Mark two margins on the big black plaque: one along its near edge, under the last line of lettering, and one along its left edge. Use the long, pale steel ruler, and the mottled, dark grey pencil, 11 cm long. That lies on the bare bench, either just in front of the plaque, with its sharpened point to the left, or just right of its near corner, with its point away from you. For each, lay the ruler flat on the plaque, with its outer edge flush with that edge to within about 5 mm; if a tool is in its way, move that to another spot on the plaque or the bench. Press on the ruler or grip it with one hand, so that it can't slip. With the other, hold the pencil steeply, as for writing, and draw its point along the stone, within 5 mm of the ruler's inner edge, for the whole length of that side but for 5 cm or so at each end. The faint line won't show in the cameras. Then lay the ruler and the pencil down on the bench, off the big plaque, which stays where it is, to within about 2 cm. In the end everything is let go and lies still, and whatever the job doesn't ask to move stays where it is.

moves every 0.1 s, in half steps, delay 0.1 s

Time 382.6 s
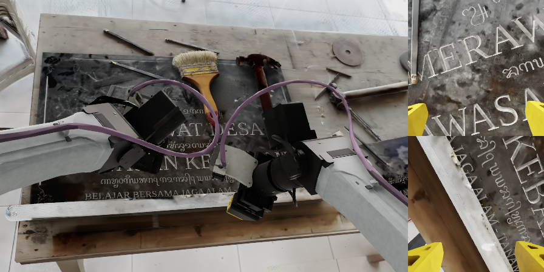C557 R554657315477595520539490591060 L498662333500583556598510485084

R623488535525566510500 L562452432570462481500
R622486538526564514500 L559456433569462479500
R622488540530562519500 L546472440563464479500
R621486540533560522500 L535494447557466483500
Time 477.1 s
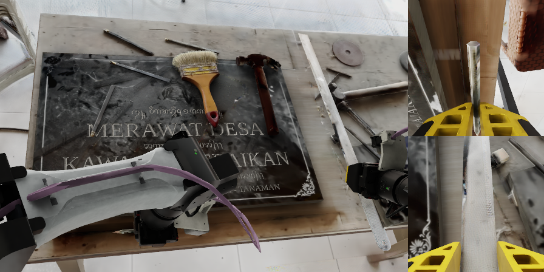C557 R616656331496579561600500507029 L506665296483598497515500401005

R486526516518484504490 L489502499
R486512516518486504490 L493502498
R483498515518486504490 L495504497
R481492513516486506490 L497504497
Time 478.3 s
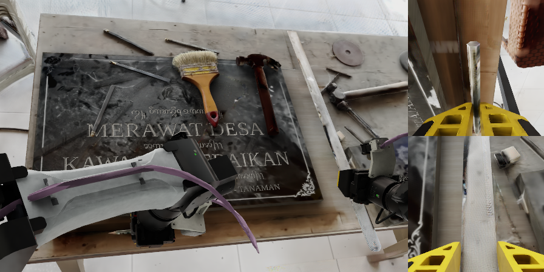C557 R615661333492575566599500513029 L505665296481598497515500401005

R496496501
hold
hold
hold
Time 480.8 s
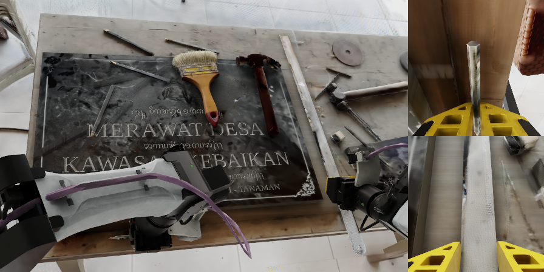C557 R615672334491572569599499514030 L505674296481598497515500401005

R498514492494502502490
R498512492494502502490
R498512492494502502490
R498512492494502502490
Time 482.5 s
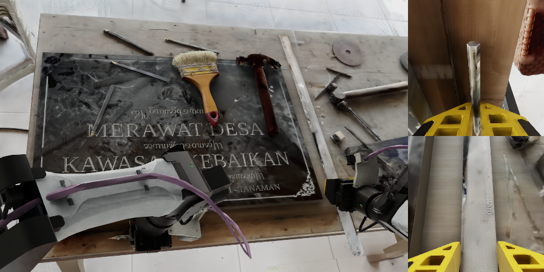C557 R614673334490573567599500514030 L505674296481598497515500401005

hold
R502500499500500500514 L500500500500500500514
R502500499500500500514 L500500500500500500511
R500500500500500500512 L500500500500500500508
hold
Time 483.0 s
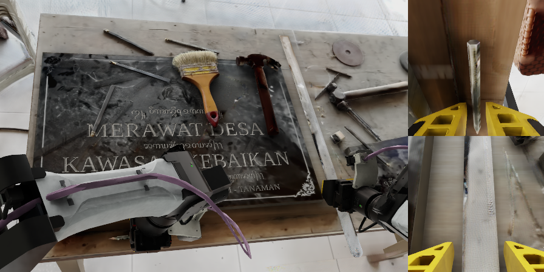C557 R614674333490574567599501514042 L505674296481598497515500401016

R501498504
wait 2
R503498503
R502494501 L500496500
R502488501 L500490500
R503472503 L500474500
R501458502 L500458500
R501426504505500497500 L500428500503500497500
R501398510514498496500 L502404501506500492500
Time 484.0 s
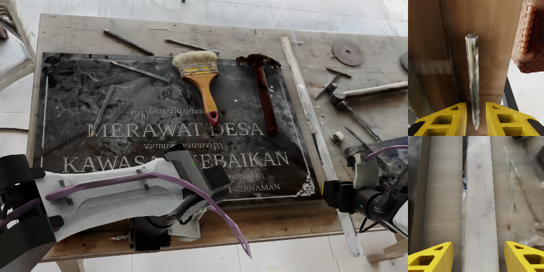C557 R615673331492577563599501512042 L504672296480598496515500401016

R501366518527496493500 L502378501510500483500
R503346526538494488500 L502354501516500473500
R503346528546494486500 L505348503520500466500
R503352528550494485500 L505358505523500463500
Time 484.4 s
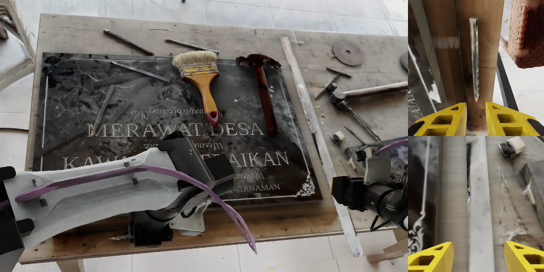C557 R614659330496573568599496511042 L504658296487599501515503401016

R501376529544494488500 L503392503519500470500
R499398527539492492500 L501424502515500477500
R498422525531492494500 L502456501511500487500
R498436523528492495500 L501472502508500492500
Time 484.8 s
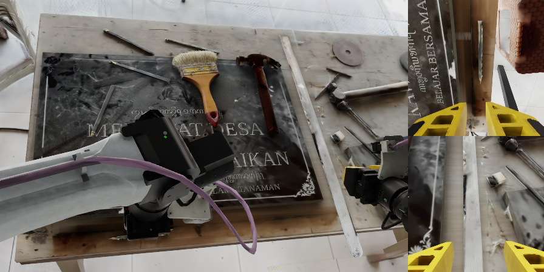C557 R615650331499566575599491510042 L504646296498600506516507401016

R498440523526492495500 L503474503508500492500
R498440523526492495500 L503472503508500492500
R498440523526492495500 L505470505508500490500
R498440523526492495500 L505470505508500490500
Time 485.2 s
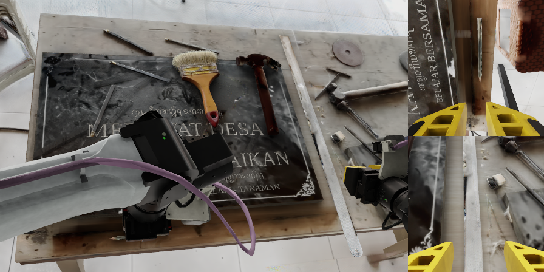C557 R615649331498565576599491510042 L504646295497600507515507401016

R499446521523492494500 L505472503506500490500
R500462516517494495500 L504480501505500495500
R501478510510496497500 L502492501
R502490506
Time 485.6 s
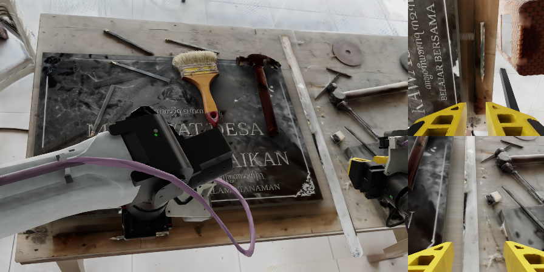C557 R614643334497557582598488512042 L504643296501600510515509402016

R503496503
R502496501
R504498501
R504498501
hold
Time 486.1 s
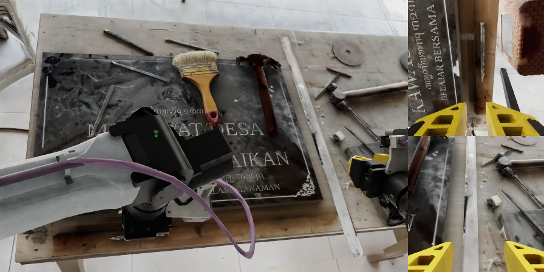C557 R615642334497557582598488513042 L504643296501600510515510402016

hold
hold
R499504498
hold
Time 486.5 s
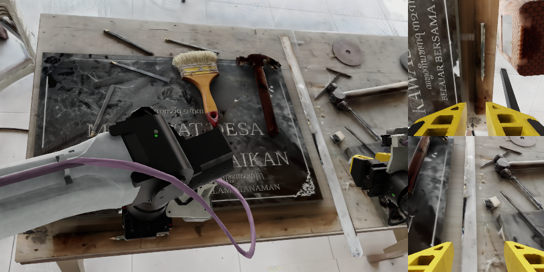C557 R615642334497556583598487513042 L505642296501599510515510402016

R499504498
R499504498
R499504498
hold
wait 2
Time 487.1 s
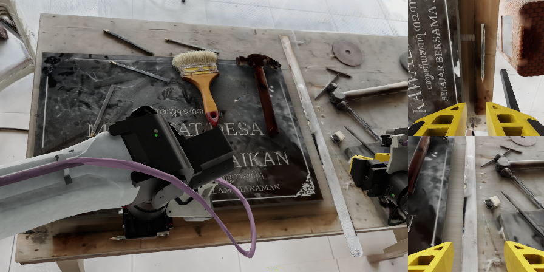C557 R615642334497557582598488513042 L505642296501599510516510402016

hold
hold
hold
hold
hold
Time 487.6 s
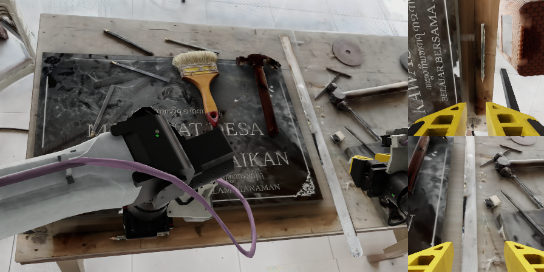C557 R615642334497557582598488512042 L505643296501600510516510402016

hold
hold
hold
hold
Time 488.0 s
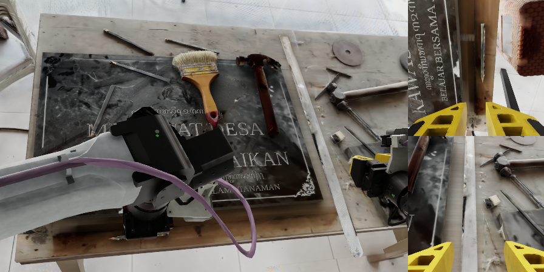C557 R615642334497557582598488512042 L505643296501600510516510402016

hold
hold
hold
hold
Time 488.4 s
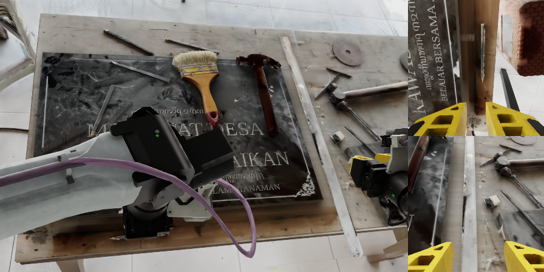C557 R615642334497557582598488512042 L505643296501600510516510402016

done
